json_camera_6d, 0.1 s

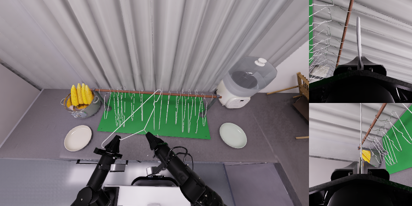R -21 142 455, -63 -53 57, 31 51 80, 12. L -177 168 503, 32 -84 43, -32 -53 -79, 2. Camera 865, 0 -53 -85
{"right": {"position": [-0.021, 0.142, 0.455], "rotation": [0.715, -0.681, 0.160, 0.306, 0.511, 0.803], "gripper": 0.012}, "left": {"position": [-0.177, 0.168, 0.503], "rotation": [-0.889, -0.116, 0.442, -0.321, -0.528, -0.786], "gripper": 0.002}}

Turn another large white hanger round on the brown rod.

{"right": {"position": [-0.019, 0.144, 0.456], "rotation": [0.718, -0.678, 0.157, 0.317, 0.519, 0.794], "gripper": 0.053}, "left": {"position": [-0.177, 0.168, 0.503], "rotation": [-0.894, -0.119, 0.431, -0.313, -0.524, -0.792], "gripper": 0.000}}
